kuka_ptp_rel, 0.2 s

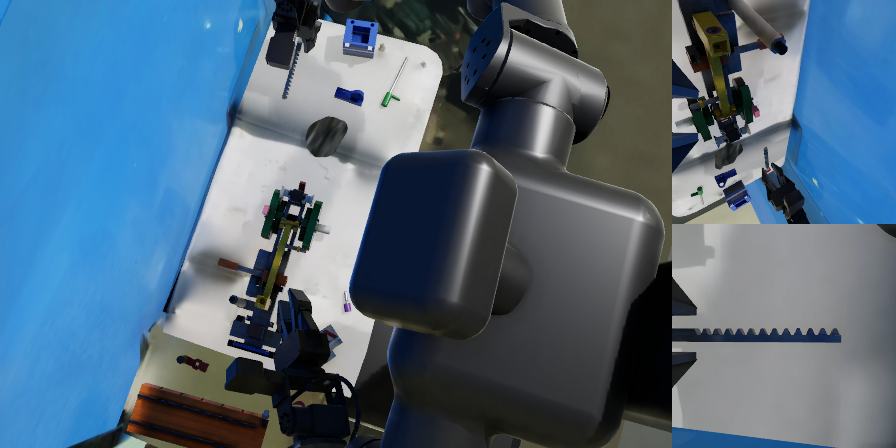R joints -17 -56 33 -79 29 4 69, 388 -446 20, 1 0 -100, 100 9 1, 28. L joints 36 61 -22 -140 73 12 11, 213 66 159, 46 -73 -50, -33 -66 67, 27. Camera 124 99 1150, 6 -18 -98, -95 -32 0

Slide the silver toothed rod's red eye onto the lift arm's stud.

R: PTP_REL {A1 -0.24, A2 0.37, A3 0.23, A4 0.74, A5 0.22, A6 -0.32, A7 -0.25}
R: GRIP(24.2)
L: GRIP(28.6)
